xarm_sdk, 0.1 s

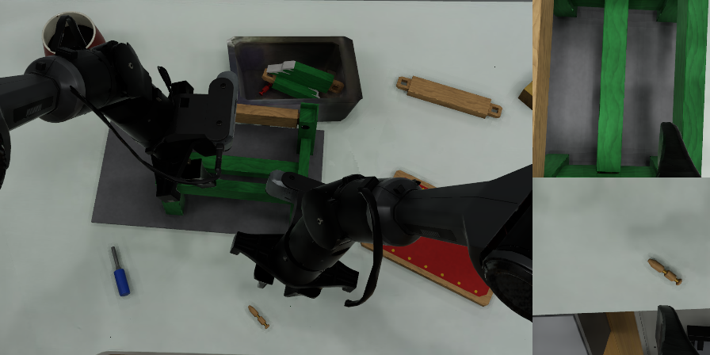R 216 15 104, -5 26 -96, -23 -94 -25, 27. L 347 104 146, -2 -42 -91, -100 5 0, 35. Camera -23 23 955, 40 1 -92, 2 -100 0
right.set_servo_cartesian([215.5, 14.7, 104.0, -165.7, 6.3, -12.1])
right.set_gripper_position(227)
left.set_servo_cartesian([346.6, 103.5, 146.4, 179.7, -25.0, -92.5])
left.set_gripper_position(297)

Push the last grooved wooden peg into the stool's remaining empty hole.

right.set_servo_cartesian([207.9, 23.2, 104.9, -166.6, 0.6, 0.0])
right.set_gripper_position(217)
left.set_servo_cartesian([347.8, 103.1, 145.2, 179.7, -24.9, -92.4])
left.set_gripper_position(310)
